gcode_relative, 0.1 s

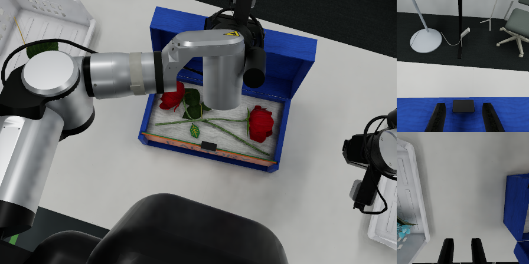R 382 -329 225, -1 1 -100, 0 100 1, 23. L 562 31 312, 71 5 -71, 9 -100 1, 46. Camera 168 -9 1071, 19 6 -98, 30 -95 0

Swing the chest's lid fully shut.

T1 G91 G1 X0.0 Y0.0 Z0.0 A0.0 B0.0 C0.0 S23.9
T2 G91 G1 X3.9 Y0.1 Z-4.5 A0.0 B0.0 C0.0 S46.2
